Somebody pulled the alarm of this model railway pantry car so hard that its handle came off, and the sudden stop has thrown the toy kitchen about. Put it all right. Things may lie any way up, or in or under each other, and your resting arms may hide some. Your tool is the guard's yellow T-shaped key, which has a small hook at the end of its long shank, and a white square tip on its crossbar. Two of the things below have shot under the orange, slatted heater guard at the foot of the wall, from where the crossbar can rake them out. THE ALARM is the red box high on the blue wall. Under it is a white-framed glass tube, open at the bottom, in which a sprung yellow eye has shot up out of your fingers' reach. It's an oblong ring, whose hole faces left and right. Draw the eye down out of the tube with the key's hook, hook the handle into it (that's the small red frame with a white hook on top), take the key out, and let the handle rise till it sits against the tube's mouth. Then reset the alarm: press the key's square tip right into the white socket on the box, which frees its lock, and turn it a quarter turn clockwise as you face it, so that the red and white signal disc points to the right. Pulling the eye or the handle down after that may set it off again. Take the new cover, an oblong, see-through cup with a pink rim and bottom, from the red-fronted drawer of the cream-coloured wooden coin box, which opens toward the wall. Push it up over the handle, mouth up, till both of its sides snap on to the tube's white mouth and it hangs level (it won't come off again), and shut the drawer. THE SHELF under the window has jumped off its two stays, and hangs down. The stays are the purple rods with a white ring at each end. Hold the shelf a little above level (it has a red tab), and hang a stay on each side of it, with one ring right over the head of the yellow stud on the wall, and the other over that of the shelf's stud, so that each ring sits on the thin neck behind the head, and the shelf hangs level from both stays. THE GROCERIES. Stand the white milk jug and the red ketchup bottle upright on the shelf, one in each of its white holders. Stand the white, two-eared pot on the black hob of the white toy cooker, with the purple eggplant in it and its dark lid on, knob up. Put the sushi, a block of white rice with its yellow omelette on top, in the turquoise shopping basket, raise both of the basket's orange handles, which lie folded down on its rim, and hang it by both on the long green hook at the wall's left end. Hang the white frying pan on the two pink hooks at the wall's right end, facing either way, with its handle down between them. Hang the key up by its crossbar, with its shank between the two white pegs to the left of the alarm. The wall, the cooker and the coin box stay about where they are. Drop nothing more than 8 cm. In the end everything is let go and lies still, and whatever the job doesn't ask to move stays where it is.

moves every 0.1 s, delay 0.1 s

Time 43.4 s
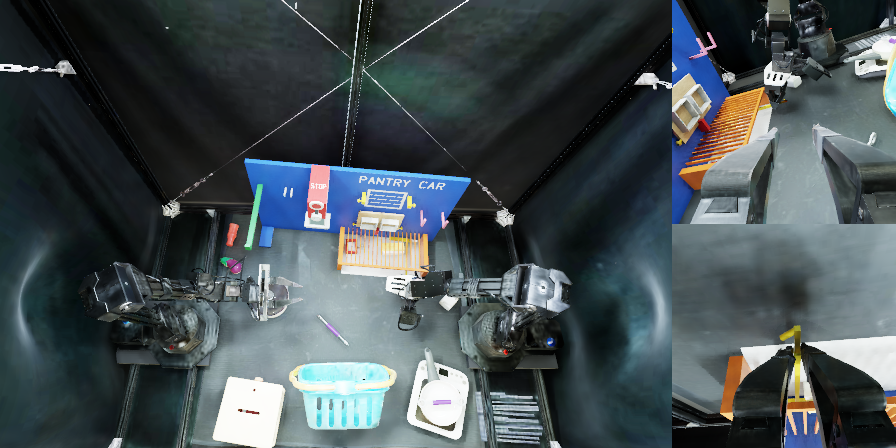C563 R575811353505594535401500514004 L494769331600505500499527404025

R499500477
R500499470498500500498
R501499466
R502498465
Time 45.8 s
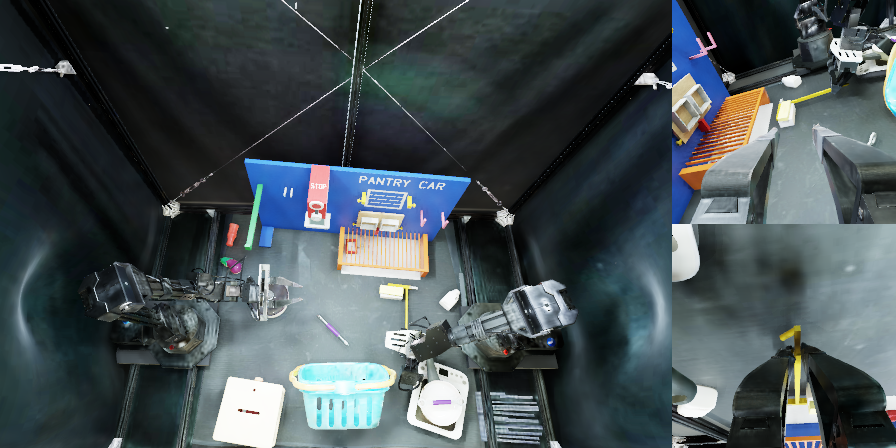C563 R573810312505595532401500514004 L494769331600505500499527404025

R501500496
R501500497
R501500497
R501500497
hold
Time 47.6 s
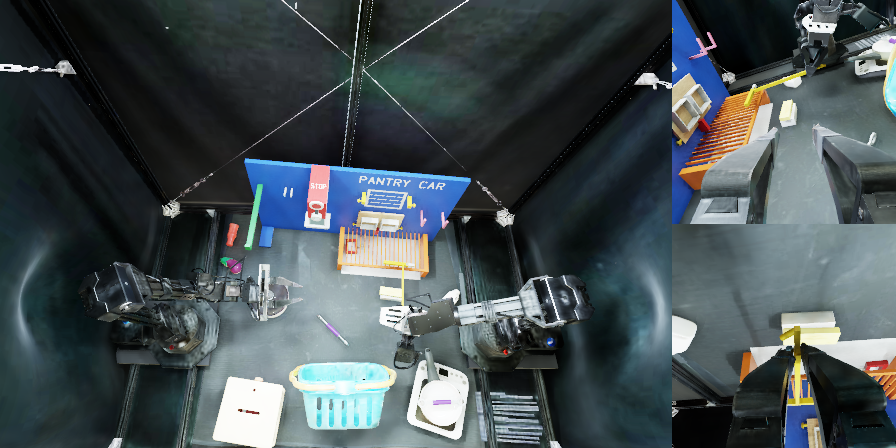C563 R564789326505594534401501513004 L494769331600505500499527404025

R462500513505499500498
R461506508505499500498
R465513499505499500498
R469519490504499500498
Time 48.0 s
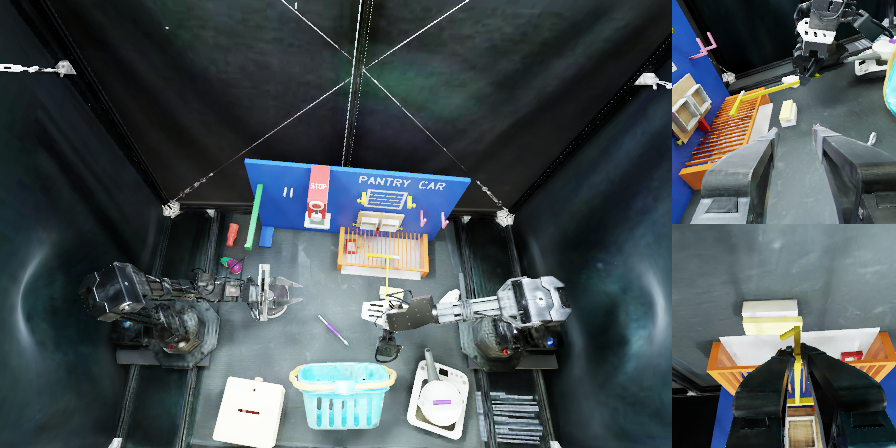C563 R552791329507592539401501513004 L494769331600505500499527404025

R471522484504499500498
R475523481503499500498
R481521482
R486518483
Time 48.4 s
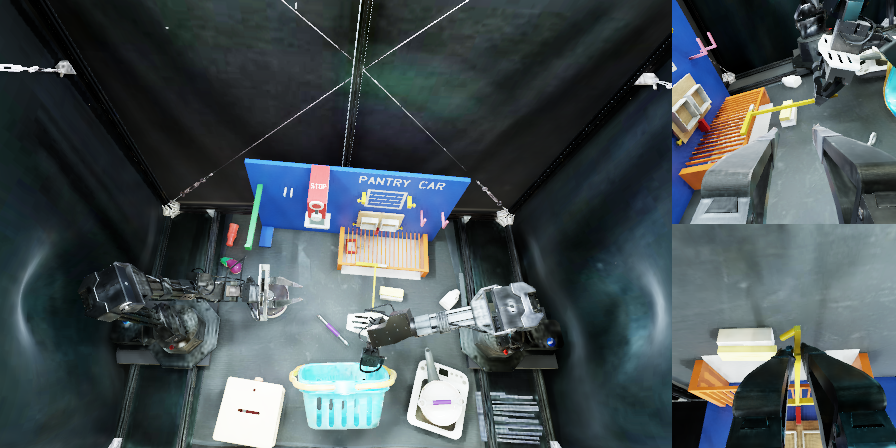C563 R545799324508590543401502513004 L494769331600505500499527404025

R488514486501499501498
R490510490
R492509496
R494507500
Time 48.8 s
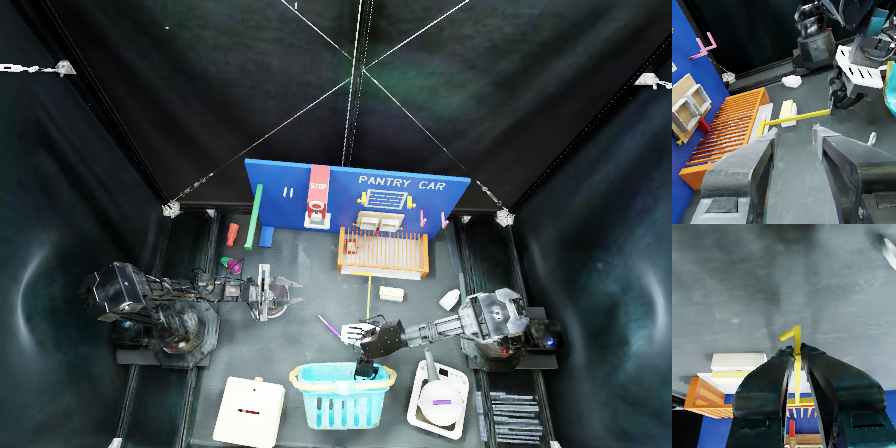C563 R542806318508590544401503512004 L494769331600505500499527404025

R495506503
R495505503
R495505503
R495505503
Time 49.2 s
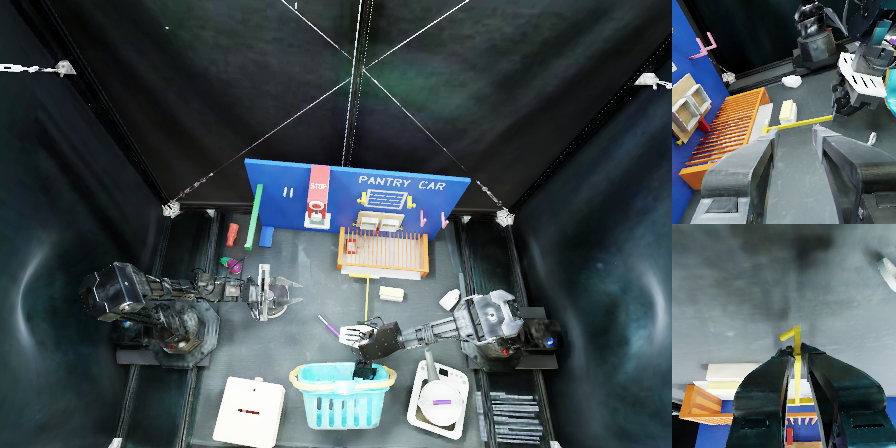C563 R541809318508590544401503512004 L494769331600505500499527404025

R495505504501500502498
R496502504
R497499503
R499498503
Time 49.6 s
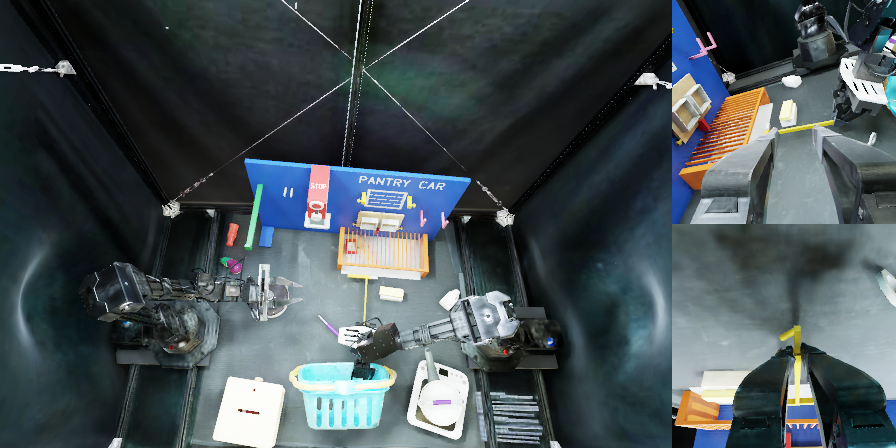C563 R540811319507589544401502512004 L494769331600505500499527404025

R499497503
R499497503
R499498502
R500498502
R500498502
R500498501
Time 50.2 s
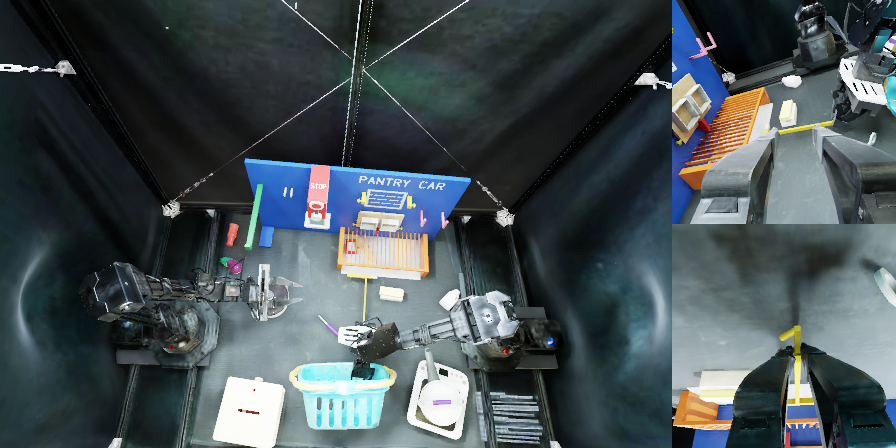C563 R540811319507589544401502511004 L494769331600505500499527404025

R500498500
R500498500
hold
hold
hold
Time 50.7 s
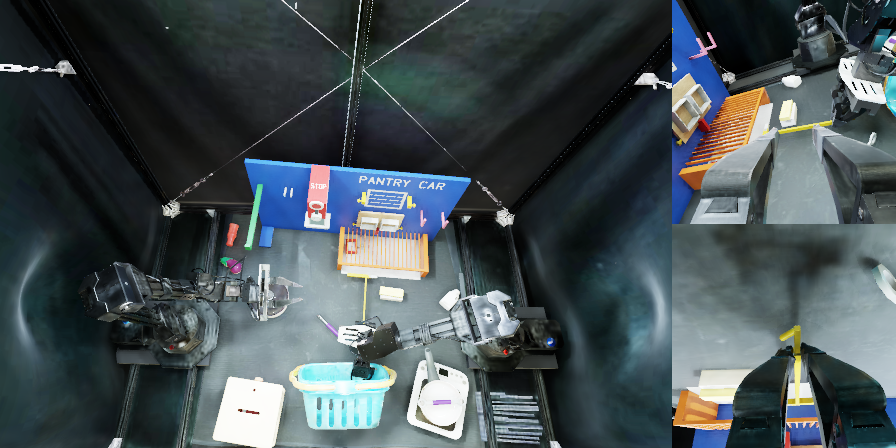C563 R540810319506589544401501511004 L494769331600505500499527404025

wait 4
R500499509
R501499518502501500498
R501499524
R501499525
R501496524503500500498
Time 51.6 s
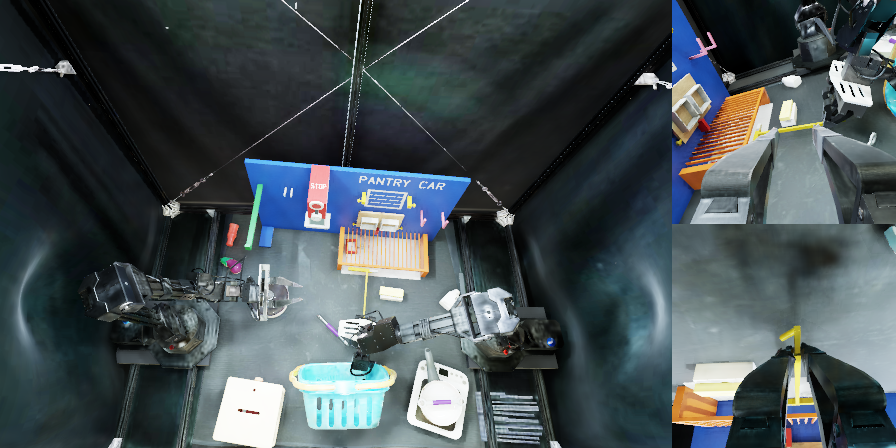C563 R540810326506589546401501513004 L494769331600505500499527404025

R501492523504500500498
R501492522503499499498
R501493522503499499498
R502496525
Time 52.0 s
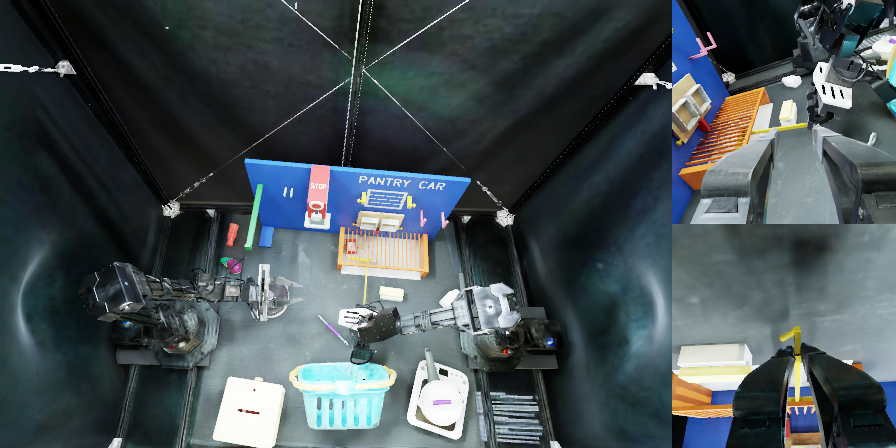C563 R541808334507587549401500513004 L494769331600505500499527404025

R502498525
R502499525
R502499524
R502499525501499500498
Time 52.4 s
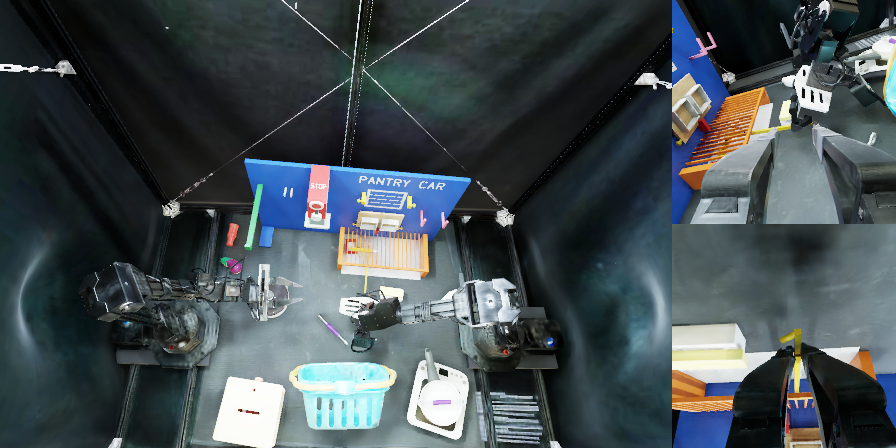C563 R541807342507586550401500513004 L494769331600505500499527404025

R501499524
R500500516
R500500513501500500498
R500500512
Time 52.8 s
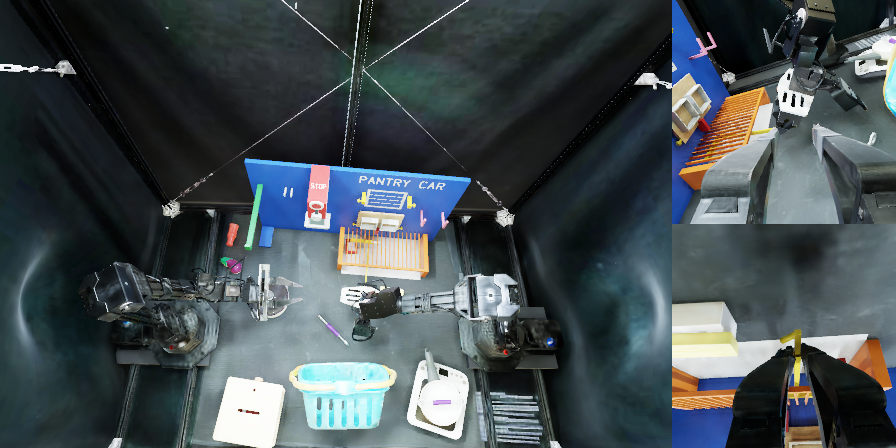C563 R542807349507586550401500513004 L494769331600505500499527404025

R500500513
R500500511
R500500510
R499500508
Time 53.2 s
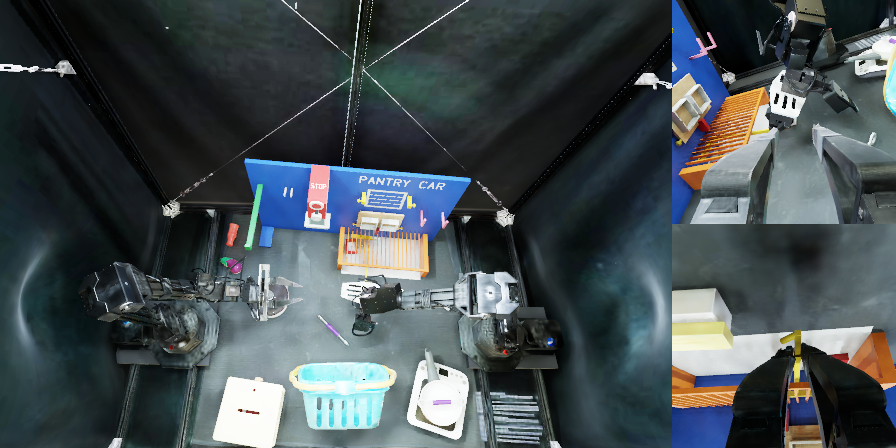C563 R542807353507586551401500514004 L494769331600505500499527404025

R499500509501499499498
R499500509
R499500509
R498501506
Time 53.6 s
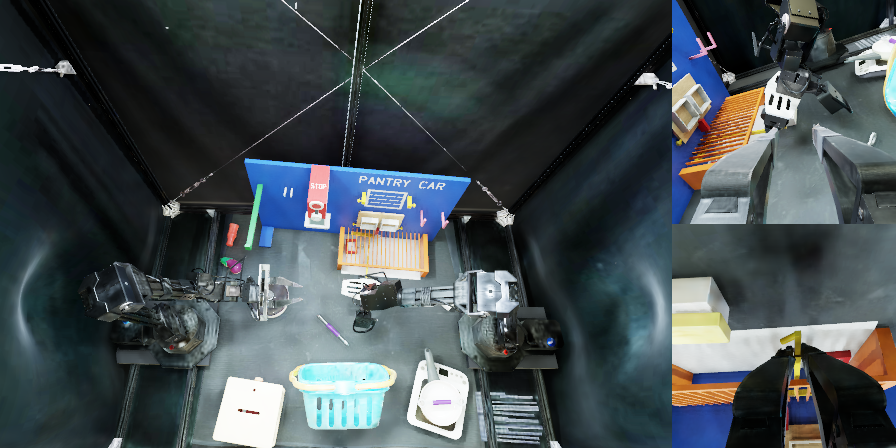C563 R543806355507586551401500513004 L494769331600505500499527404025

R497501504
R497501502
R497501501
R497501501
R497501501
R497501501
R497501501
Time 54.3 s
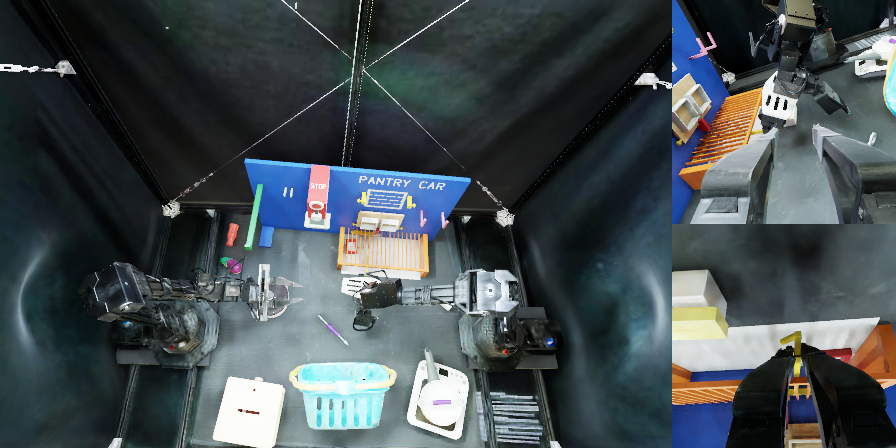C563 R543806356507586551401500513004 L494769331600505500499527404025

R499502500
hold
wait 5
R500506500498499501498
R500512501495499501498
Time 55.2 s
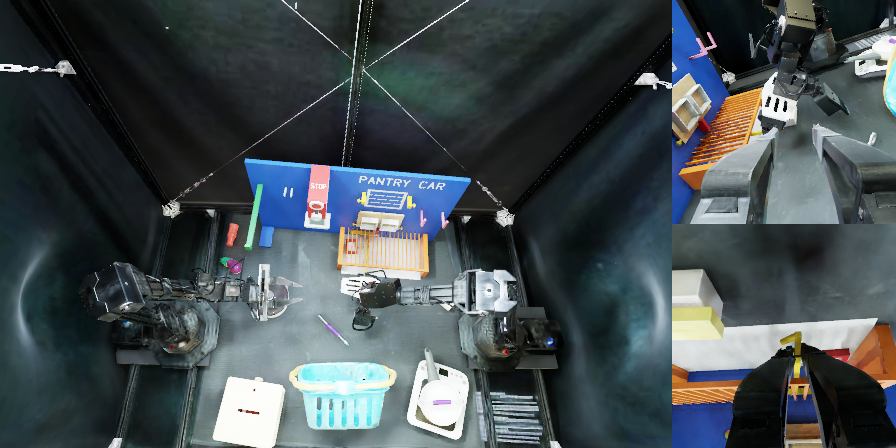C563 R542807356506586551401500512004 L494769331600505500499527404025

R501515501492499501498
R504516501491500500498
R504512498494500500498
R503507496497501500498
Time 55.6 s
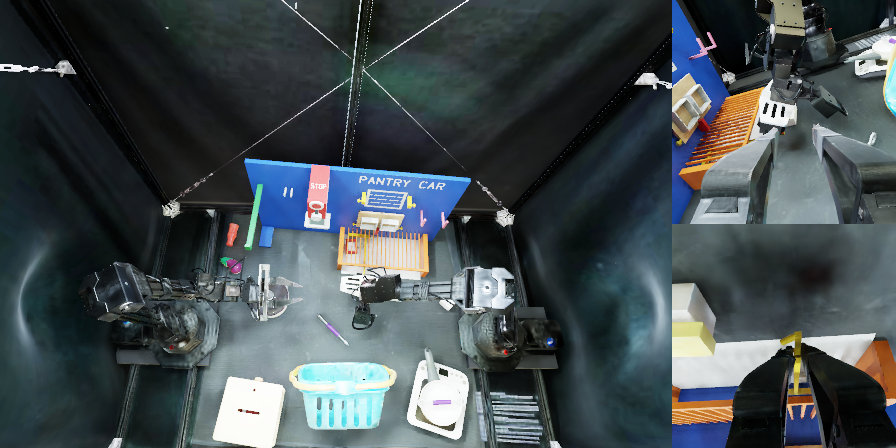C563 R541810356504590544401499511004 L494769331600505500499527404025

R502504490
R503504486
R502504478
R501504471
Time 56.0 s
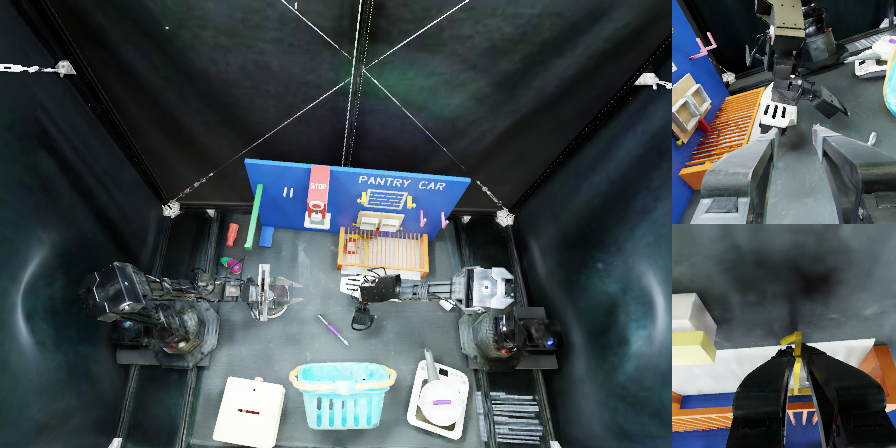C563 R541811354504590543401499513004 L494769331600505500499527404025

R501503466
R501503465
R501502465
R502502465
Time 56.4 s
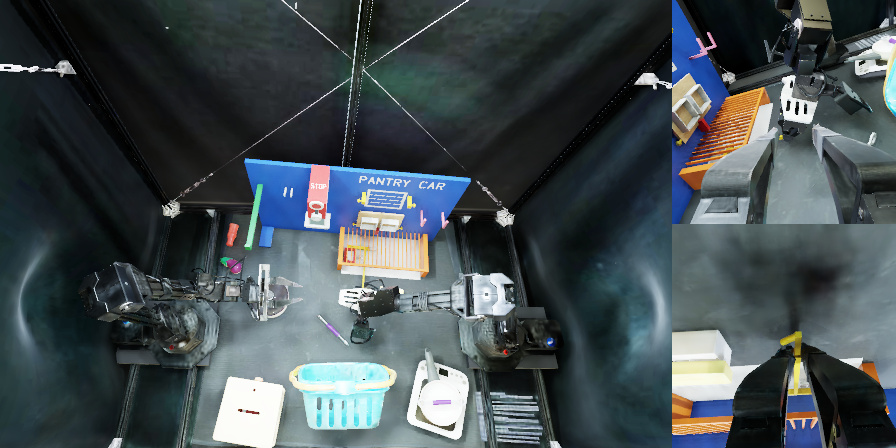C563 R540812343504590543401499512004 L494769331600505500499527404025

R502502465499499499498
R502502465
R501502466
R501502466
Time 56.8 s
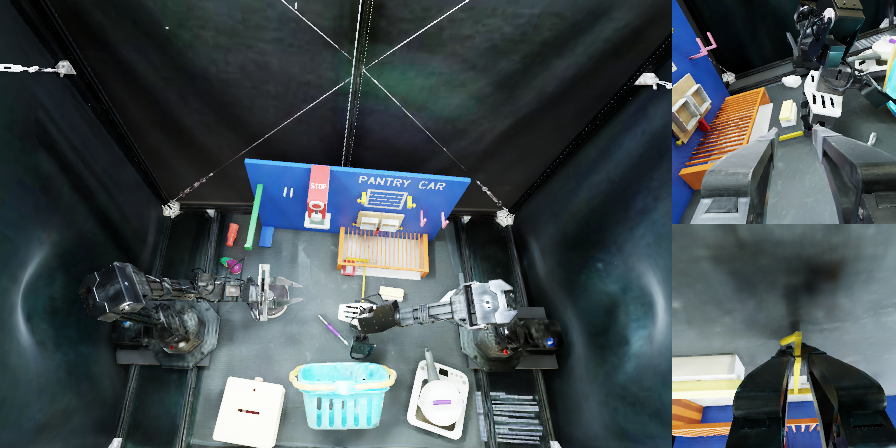C563 R540812332504590543401499512004 L494769331600505500499527404025

R500502466
R499501468
R499501476
R499501480
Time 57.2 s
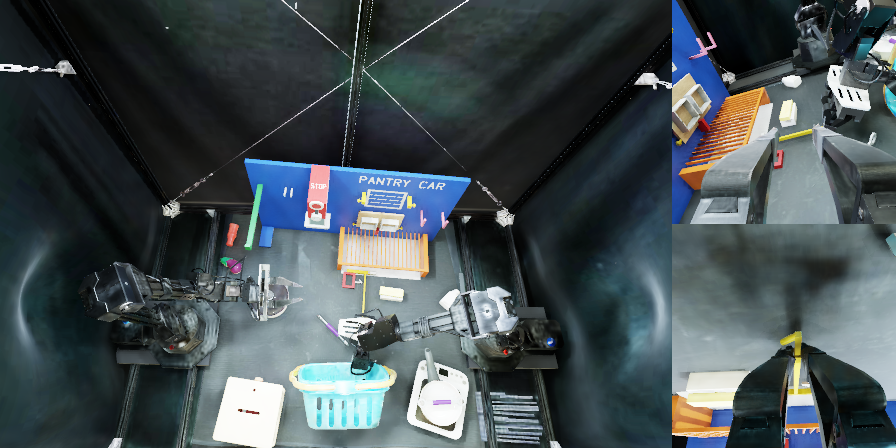C563 R540812323505590543401500511004 L494769331600505500499527404025

R499501482
R499501483
R500501485
R500501487
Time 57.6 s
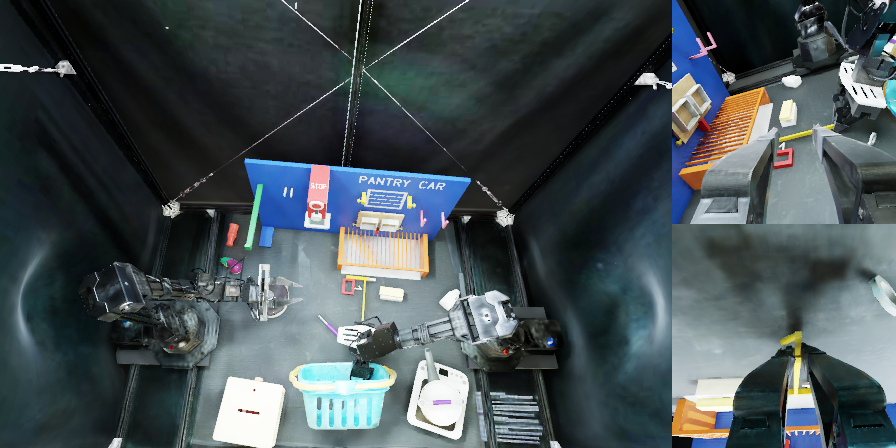C563 R539813318505590543401500511004 L494769331600505500499527404025

R500501488
R500501487
R500500487
R500500489
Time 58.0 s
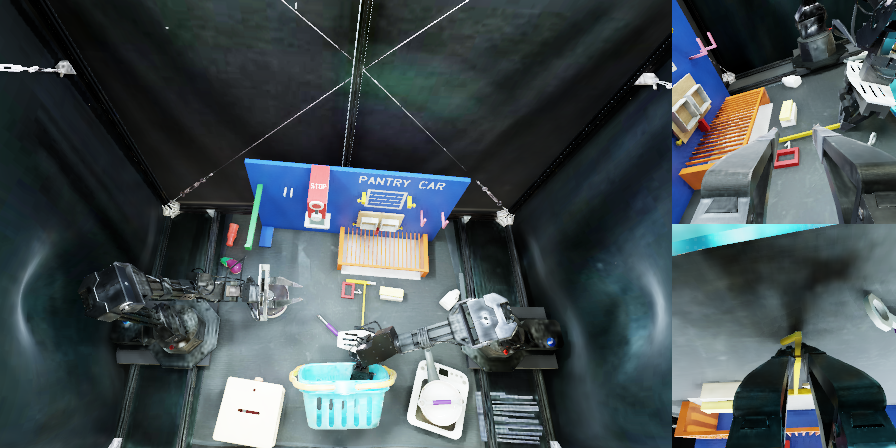C563 R539813315505590543401500512004 L494769331600505500499527404025

R500500493
R500501495
R501500496
R501501496
R501500496
R501500496
R501500497
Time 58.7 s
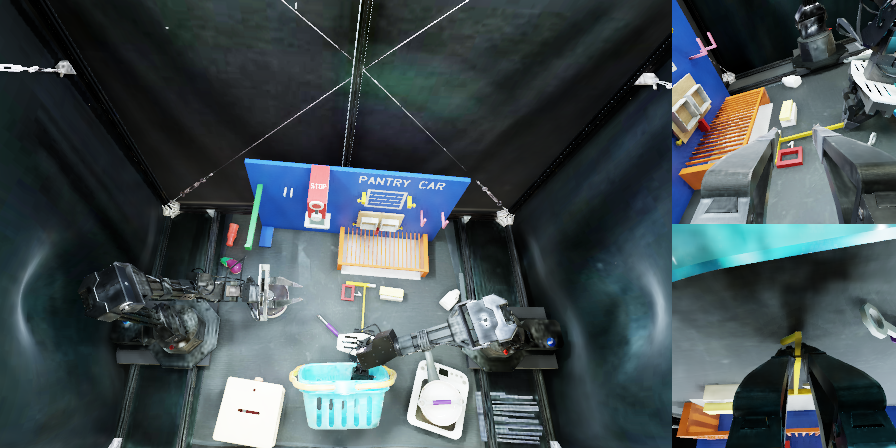C563 R539813314505590543401500512004 L494769331600505500499527404025

R501500498
hold
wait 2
R501491507
R501483514
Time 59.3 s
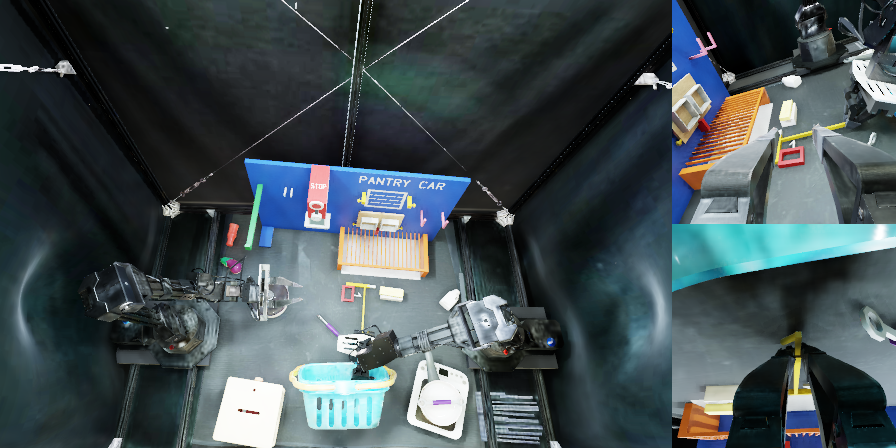C563 R539813313505590543401500511004 L494769331600505500499527404025

R498474518501494497498
R494469521502488495498
R490471517503484494498
R488473513503482494498
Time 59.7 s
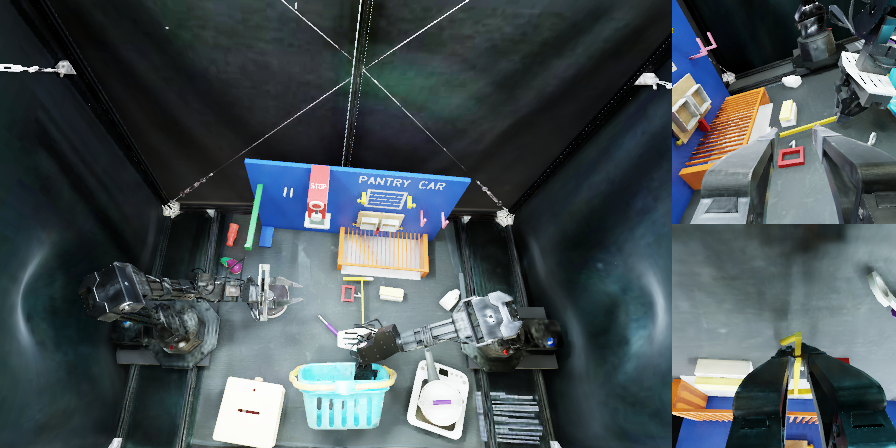C563 R539806318506589545400508498004 L494769331600505500499527404025

R488476511504481493498
R488476511504481493498
R488476511504481492498
R488476510504481492498
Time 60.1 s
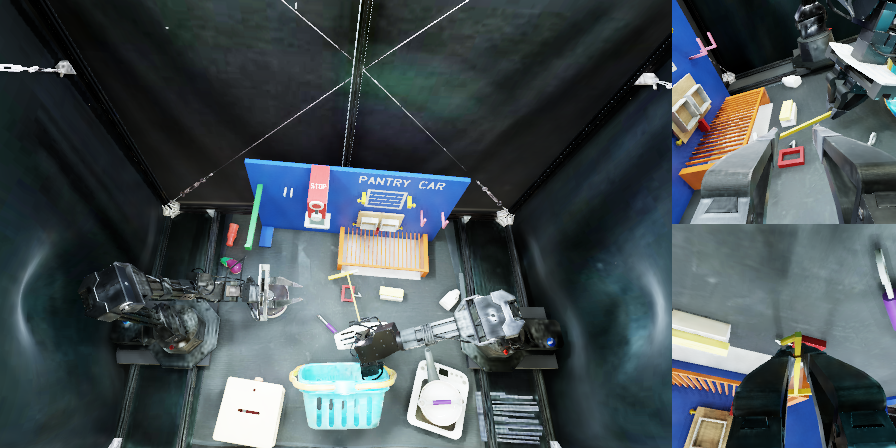C563 R535800321505586550406520474004 L494769331600505500499527404025

R489476511505481492498
R489476511505481492498
R488477510505481491498
R488476509505482491498
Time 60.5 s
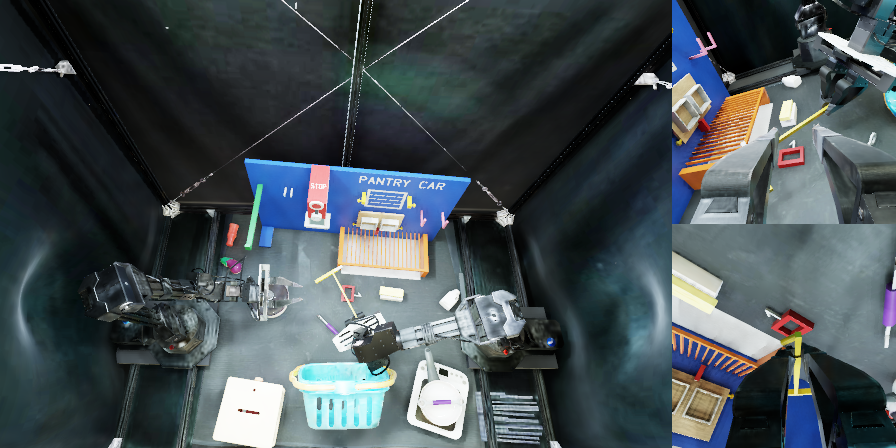C563 R532794323503583555418534453004 L494769331600505500499527404025

R489477509505482491498
R489477509506482490498
R489478508506482490498
R490478509506482489498
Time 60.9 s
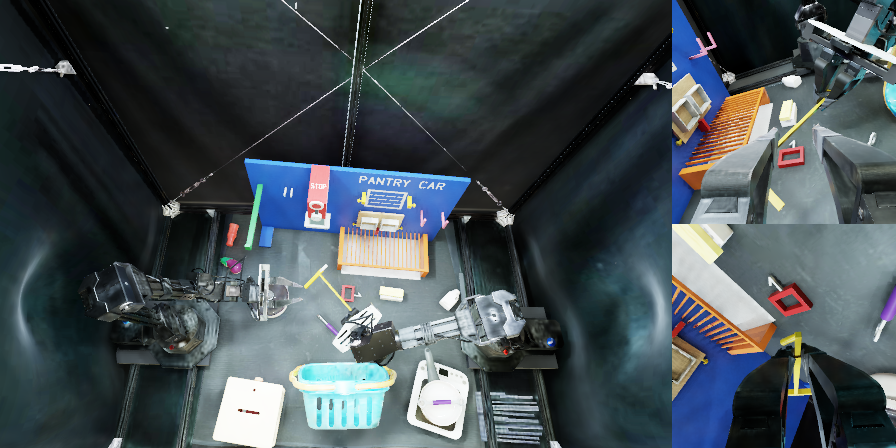C563 R529789326501580560436547439004 L494769331600505500499527404025

R490480508506482488498
R490480508506482488498
R490481507506482488498
R490483507506482488498
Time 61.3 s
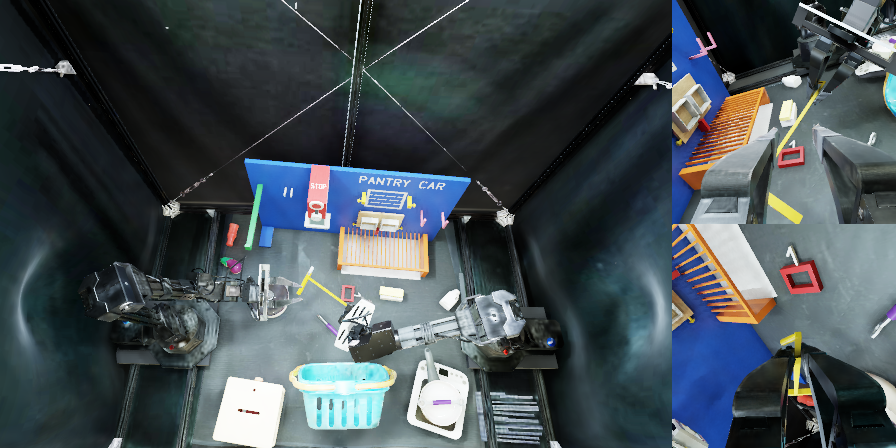C563 R526784327499576565457558431004 L494769331600505500499527404025

R490483507507483487498
R491484507507483487498
R491486506508483486498
R491487507508484486498
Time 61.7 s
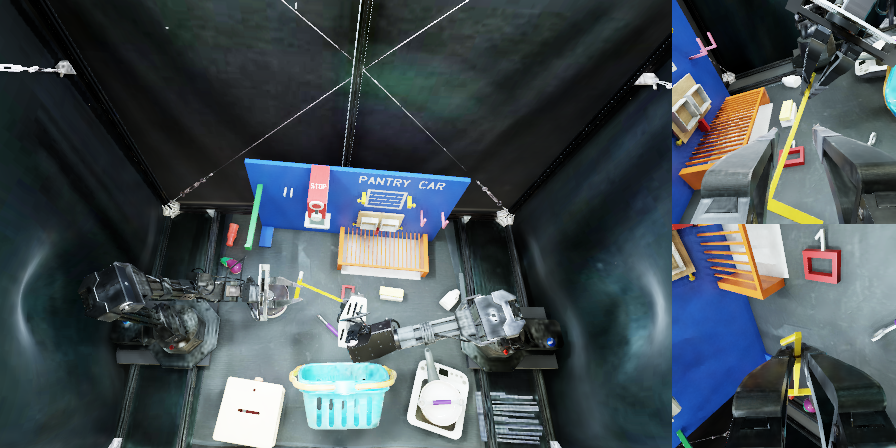C563 R524779329497572569483568429004 L494769331600505500499527404025

R491487507508484485498
R492487507508484485498
R492488506508484485498
R492488506508485484498
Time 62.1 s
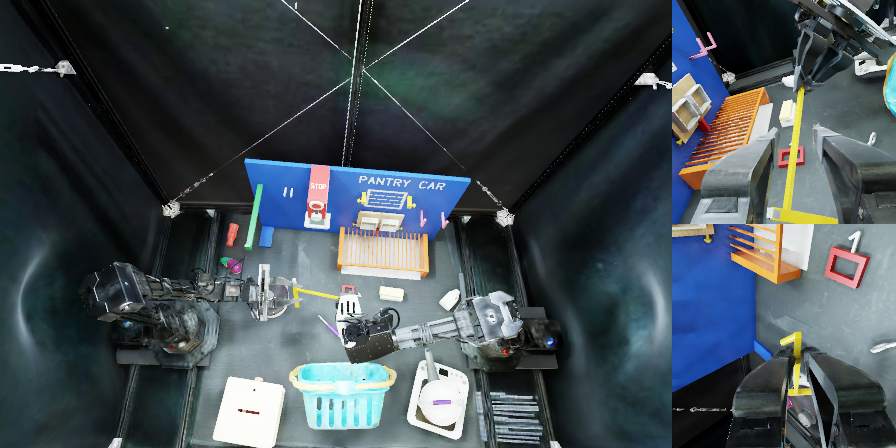C563 R521775331495566575514574435004 L494769331600505500499527404025

R492489506508485484498
R492489506508486484498
R492489506509486484498 L505505503496500506500
R493489506509486483498 L510509506493501512500
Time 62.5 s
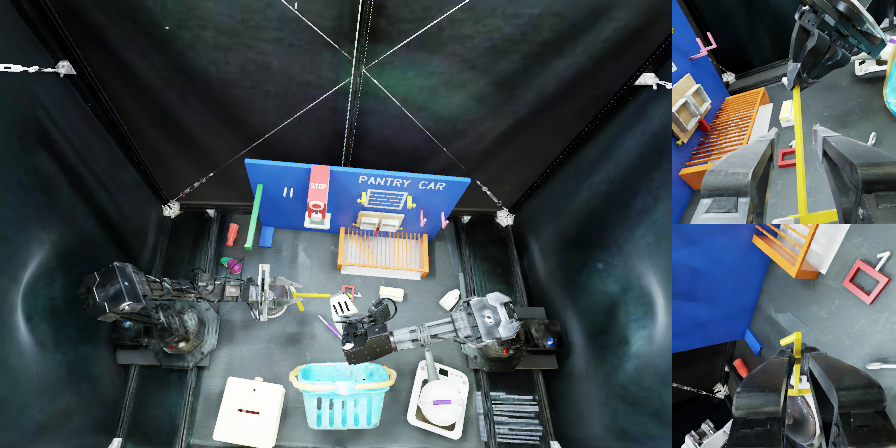C563 R519773333495562578537574444004 L494769331600507500498526403025

R493489506509486483498 L515510508491501515500
R493489506509487483498 L516509510492501516500
R494490506508488484498 L515508510493501515500
R494491505507490487498 L513506509495501513500
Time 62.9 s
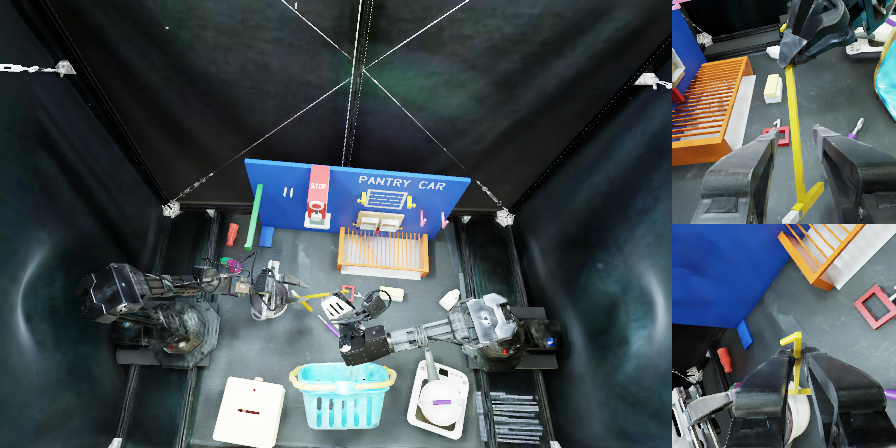C563 R517770334494555583563567461004 L498775334596527496493510401025

R495492504506492489498 L511504508496500510500
R496493503505495494498 L508501506499500506500
R495493503506493491498 L505499504
R495491504508491486498 L503498502
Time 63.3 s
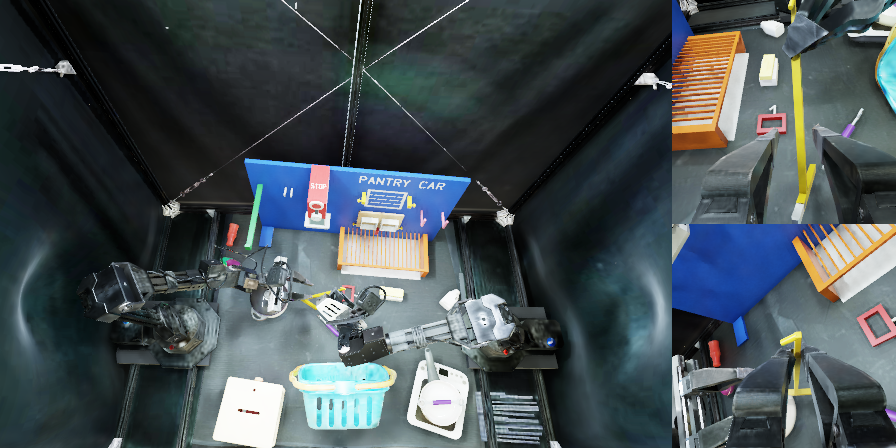C563 R516769335493551585573561470004 L500777335593536495492506400025

R495490505509489483498 L503496501
R495490506509489482498 L503495501
R495490506509490482498 L503495501
R495490506510491482498 L502496500
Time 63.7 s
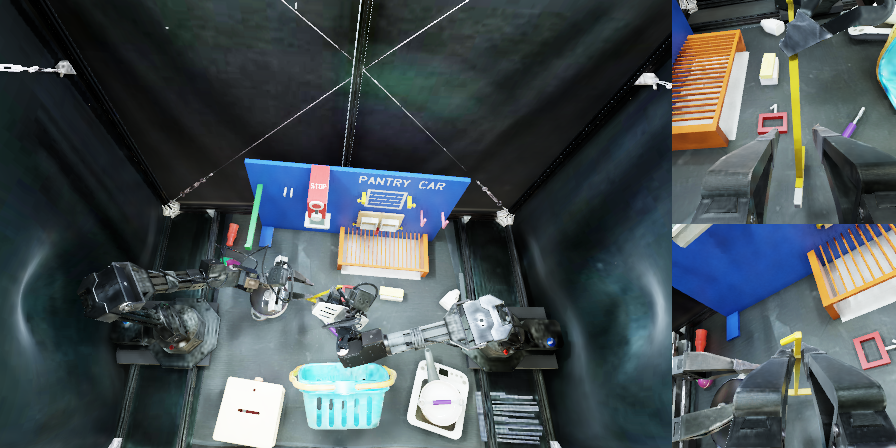C563 R515767336492546588587546484004 L501777336593536495492506401025

R496491504507494489498 L501498501
R496493502504497495498 L501498500
R497494501
R497494502
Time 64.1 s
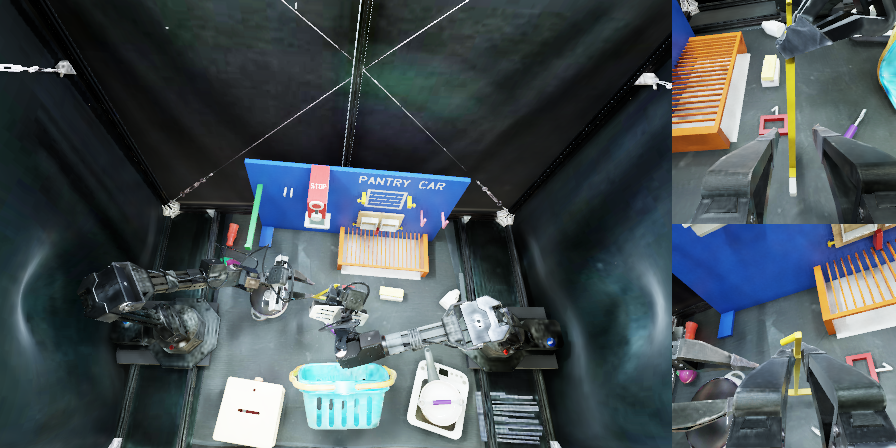C563 R515766337492542591593535492004 L501776336593536495492506401025

R498495501
R498496501
R498496501
R499497501
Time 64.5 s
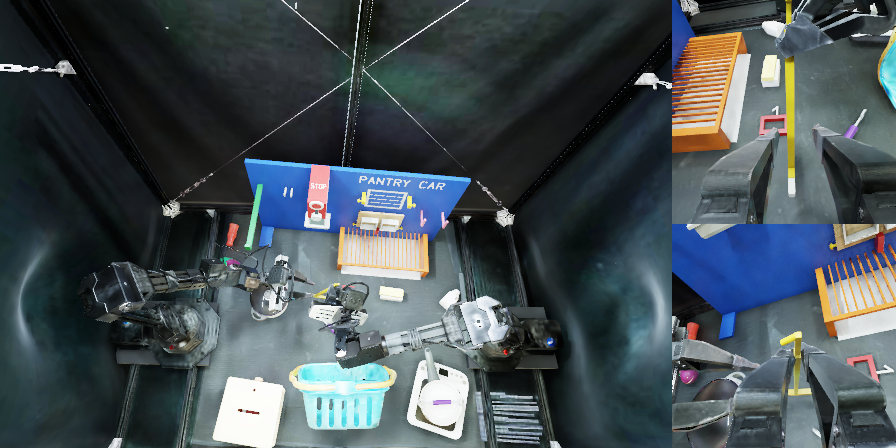C563 R514765337492541591593535493004 L501776336593536495492507401025

hold
hold
hold
L508503501500501499500
L514506503
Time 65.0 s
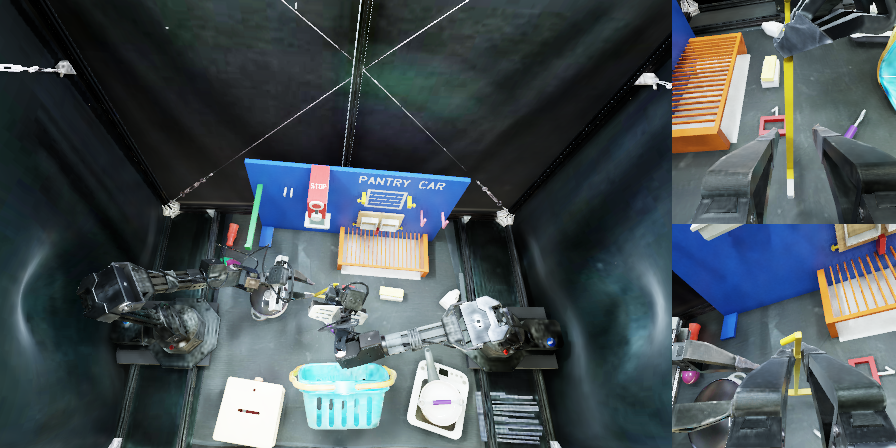C563 R514765337491540591593535493004 L502776336593535495492507401025

L516508503
L511507501
L509506500
L509505499500501499500
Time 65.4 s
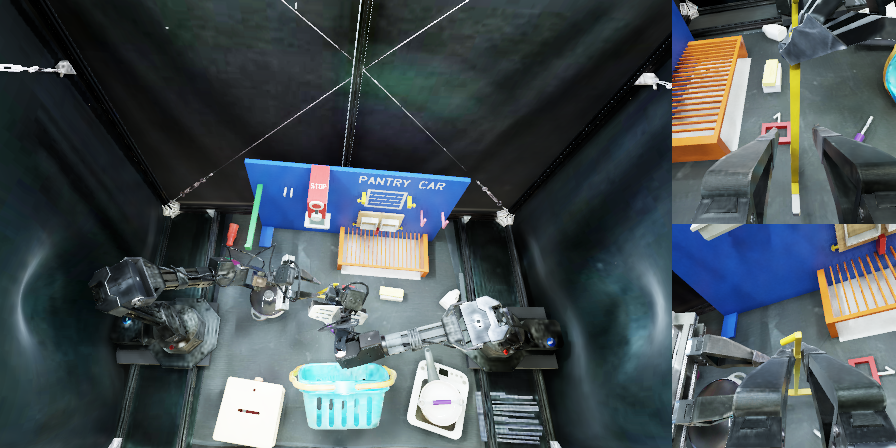C563 R514765337491540591593535493004 L506778337594535495492507401025

L509505499
L508505499
L506504499
L507504500
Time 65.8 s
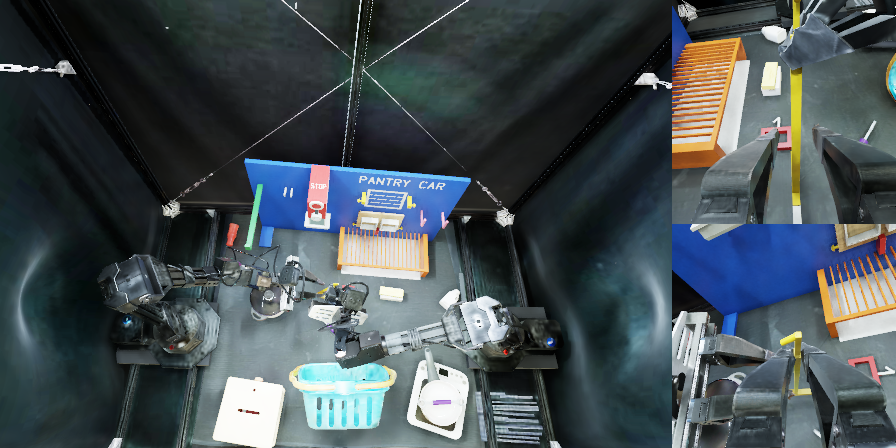C563 R514765337491540591593535493004 L509779337594534494491507401025

L508504499
L505504499
L502503499
L500503500
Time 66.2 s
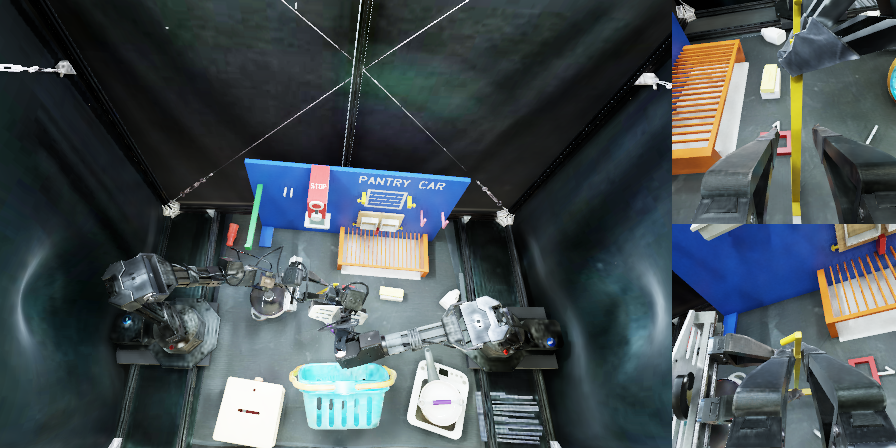C563 R514765337491540591593535493004 L511779336594534494491506401025

L500503500
L500503500
L500502500500500501474
L500500500500500500474
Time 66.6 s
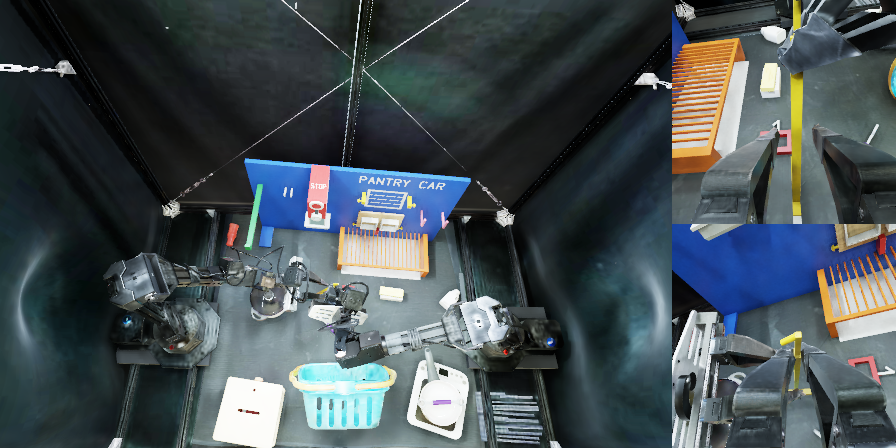C563 R514765337491540591593535493004 L511780337594534494491507401012

L500500500500500500487
L500500500500500500493
L500500500500500500493
L500500500500500500493
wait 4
R499500500500500501524
R499500499500500500524
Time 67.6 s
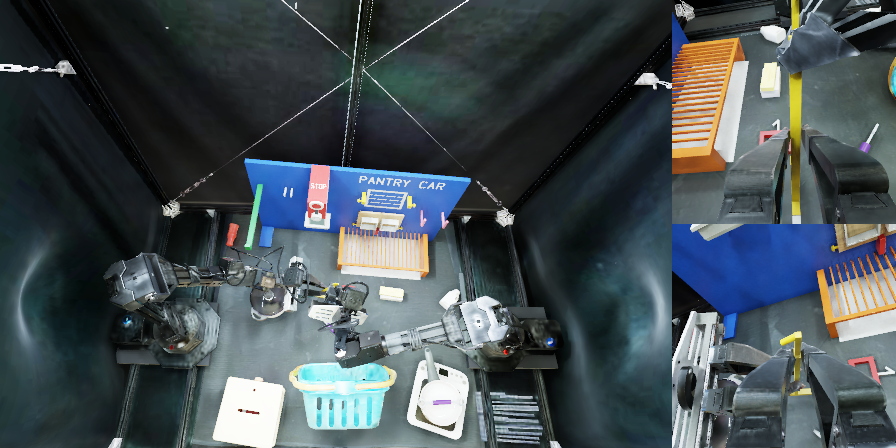C563 R514765337492540591593535493007 L511780336594534494491507401007

R500501500500500500516
hold
hold
hold
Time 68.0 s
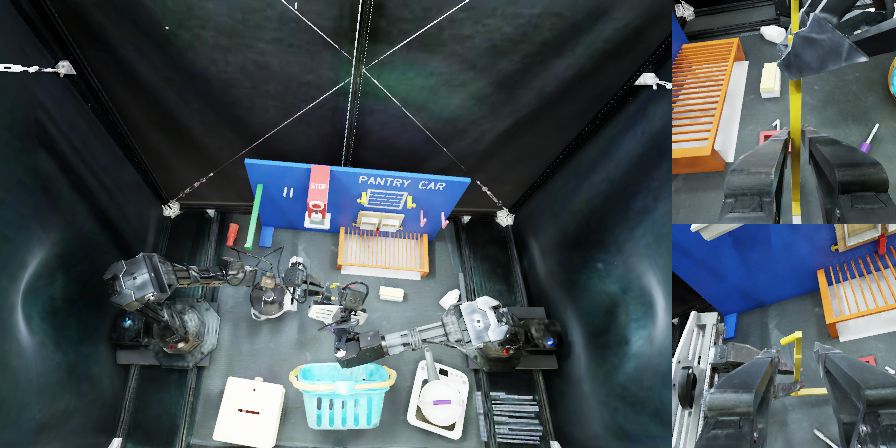C563 R514765337491540591593535493026 L511780336594534494491507401007

hold
R500493486500500501500
R501488473500500502500
R500485467
R492487480501498509500
R484487496501497516500
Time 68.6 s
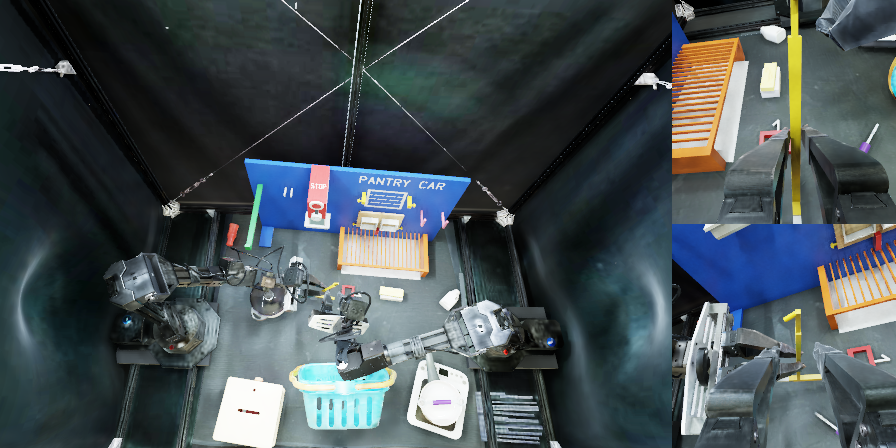C563 R514761329489540591592538494026 L511780336594534494491507401007

R481489507502497517500 L496504514500497496493
R483489510501497515500 L492507529500493492493
R484490512501498514500 L487511540498490490493
R491492510501499509500 L489509529498492494493
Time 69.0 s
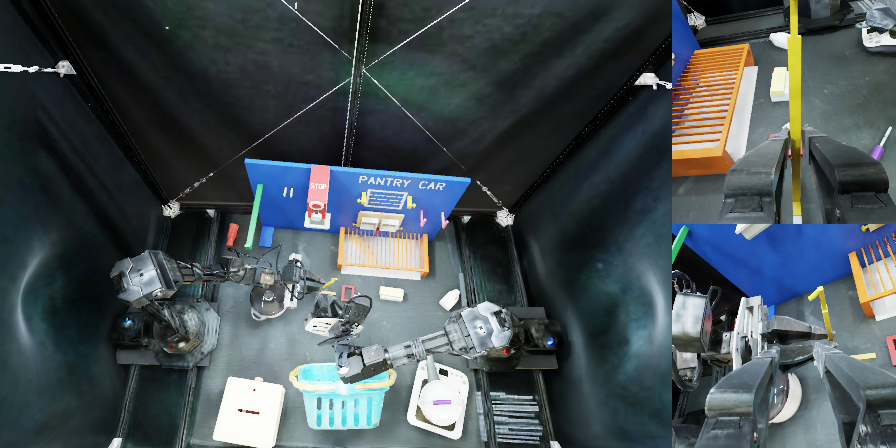C563 R507758329478536591583555499026 L510780342596528497495508400007

R491493510501498509500 L489509527498493493493
R489492509500498511500 L488511529498492492493
R488491510500497513500 L485512538498490490493
R492492510500498509500 L487509529498492493493
